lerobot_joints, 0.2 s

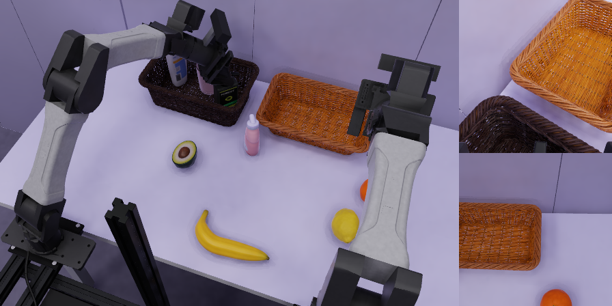R joints 0 72 72 -41 -1 -1, 341 -297 287, 76 2 -65, 3 -100 0, 74. L joints -14 131 104 -17 36 29, 535 86 120, 42 -70 -57, -86 -52 1, 31. Camera -271 -223 982, 55 21 -81, 35 -94 -1
{"right_j1.pos": 0.3, "right_j2.pos": 72.3, "right_j3.pos": 72.5, "right_j4.pos": -40.7, "right_j5.pos": -0.9, "right_j6.pos": -0.7, "right_grip.pos": 100, "left_j1.pos": -14.0, "left_j2.pos": 130.6, "left_j3.pos": 103.7, "left_j4.pos": -17.4, "left_j5.pos": 35.7, "left_j6.pos": 29.4, "left_grip.pos": 42}

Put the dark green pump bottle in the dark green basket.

{"right_j1.pos": 0.3, "right_j2.pos": 72.3, "right_j3.pos": 72.5, "right_j4.pos": -40.7, "right_j5.pos": -0.9, "right_j6.pos": -0.7, "right_grip.pos": 100, "left_j1.pos": -13.6, "left_j2.pos": 130.2, "left_j3.pos": 103.4, "left_j4.pos": -18.4, "left_j5.pos": 35.4, "left_j6.pos": 30.0, "left_grip.pos": 0}
